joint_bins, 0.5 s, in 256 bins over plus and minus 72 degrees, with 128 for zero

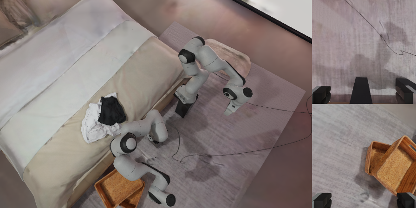R joints 62 -52 -103 -131 -81 113 114, 352 -627 577, -14 -24 -96, -85 -47 24, 78. L joints 1 -38 1 -158 -1 120 44, 333 255 764, 0 -2 -100, 4 -100 2, 78. Camera 184 -469 2010, -24 26 -94, 74 67 0

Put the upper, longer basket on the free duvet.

126 126 118 130 120 131 134 229 128 128 128 128 128 128 128 255
